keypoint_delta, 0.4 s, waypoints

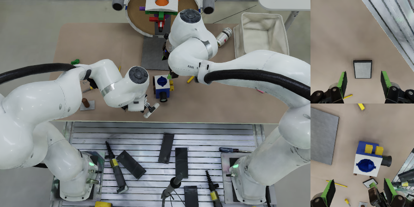R 41 978 620, -16 99 4, 26 8 -96, 87. L -124 1112 517, -16 98 14, -65 0 -76, 65. Camera 1165, -1 91 42, 100 1 0

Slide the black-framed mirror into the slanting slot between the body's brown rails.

R491558488509508496472491479 L500500500503500504497500497
